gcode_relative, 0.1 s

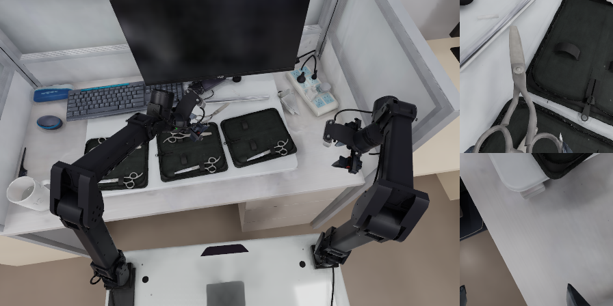R 264 -367 170, 12 32 -94, 92 -39 -1, 69. L 431 41 152, 41 -61 -68, -80 -60 6, 57. Camera -82 -22 917, 46 -3 -89, -9 -100 -1

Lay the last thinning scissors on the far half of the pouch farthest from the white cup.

T1 G91 G1 X0.0 Y0.0 Z0.0 A0.0 B0.0 C0.0 S69.6
T2 G91 G1 X0.2 Y-6.2 Z-3.4 A-0.4 B0.2 C-1.8 S15.3
